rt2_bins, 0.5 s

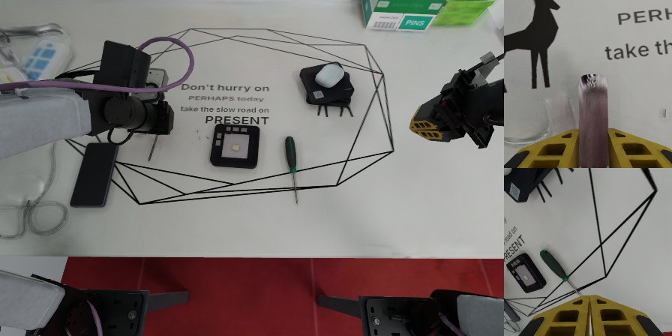R 318 -284 167, 26 38 -89, -52 -72 -46, 0. L 396 219 58, 51 -3 -86, -8 -100 -1, 16. Camera 54 2 555, 41 1 -91, 2 -100 0

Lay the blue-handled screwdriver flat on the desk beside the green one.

0 128 128 128 128 128 128 255 128 127 128 128 128 128 255
